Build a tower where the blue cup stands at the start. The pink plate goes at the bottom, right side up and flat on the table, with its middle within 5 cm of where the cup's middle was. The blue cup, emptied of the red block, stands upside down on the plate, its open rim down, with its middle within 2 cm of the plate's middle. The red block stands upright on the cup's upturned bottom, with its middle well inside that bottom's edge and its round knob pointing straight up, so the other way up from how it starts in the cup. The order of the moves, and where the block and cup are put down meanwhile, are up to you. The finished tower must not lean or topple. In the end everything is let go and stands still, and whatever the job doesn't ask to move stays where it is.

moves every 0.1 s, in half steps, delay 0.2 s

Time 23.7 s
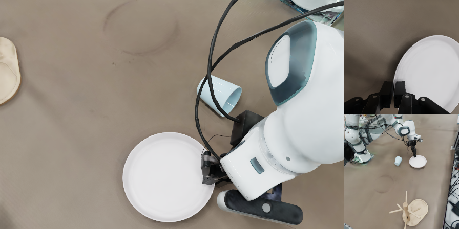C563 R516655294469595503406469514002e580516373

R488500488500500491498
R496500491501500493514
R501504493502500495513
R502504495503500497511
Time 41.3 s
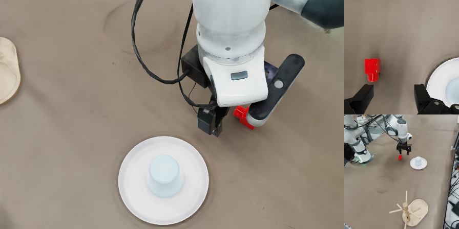C563 R526641322518598495439507421062e570501403

R542504551475498483495
R540520537482498488494
R541534523485498491500
R533534516491500495500
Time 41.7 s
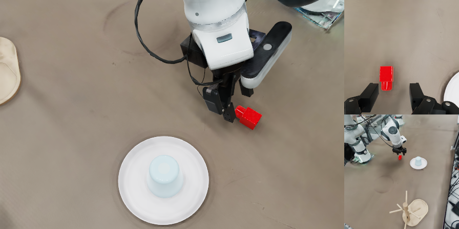C563 R532643329532592480441503419049e571500407

R522534510
R509524509
R500516509496502506500
R496508511496502506500
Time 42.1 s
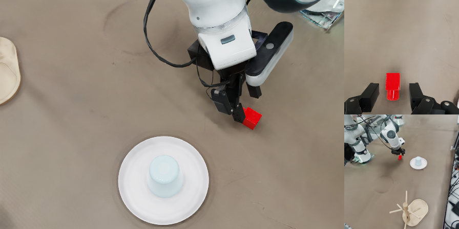C563 R538647330538590477442504418048e570500407

R496504511496502506500
R496504511496502506500
R496504511496502506500
R496504511498504505500
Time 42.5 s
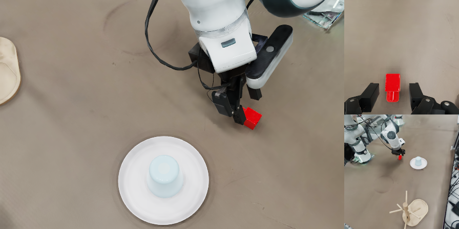C563 R538648329538590477443503418048e569501406

R497504512498504505500
R497504512498504505500
R497504512498504505500
R497504512498504505500
R497504512498504505500
R499502512
R499500512
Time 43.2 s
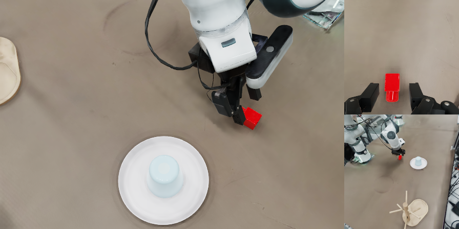C563 R538648329537590477442503419048e569501406

R499496507
R498492505
R499492503
R500492504
